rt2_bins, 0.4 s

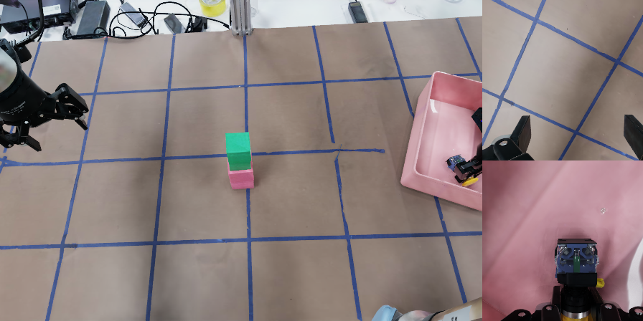R 454 -559 26, -8 -2 -100, 28 -96 0, 30. L 467 344 291, 0 0 -100, 47 -88 0, 87. Camera 175 -21 794, 41 4 -91, -2 -100 -5

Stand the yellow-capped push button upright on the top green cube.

0 128 129 133 128 128 128 254 128 128 128 128 128 128 0
